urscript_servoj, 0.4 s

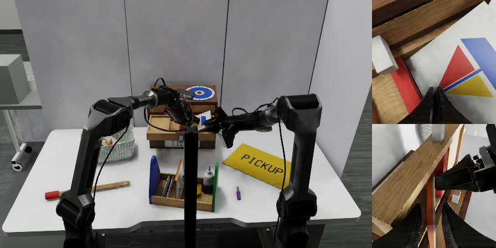R joints 8 103 -52 -77 -46 -56, 397 -95 191, 49 79 -37, 2 41 91, 21. L joints -39 117 -99 5 39 -3, 440 -18 173, 48 -32 -82, -55 -84 0, 0. Camera -657 28 870, 84 -3 -54, -4 -100 0
servoj([0.1405, 1.7929, -0.9142, -1.3420, -0.8063, -0.9700]) # right
rq_move(200) # right
servoj([-0.6729, 2.0482, -1.7192, 0.0885, 0.6818, -0.0563]) # left
rq_move(255) # left

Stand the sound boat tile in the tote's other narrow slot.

servoj([0.1406, 1.7933, -0.9143, -1.3420, -0.8048, -0.9710]) # right
rq_move(255) # right
servoj([-0.6748, 2.0460, -1.7460, 0.0812, 0.7267, -0.0487]) # left
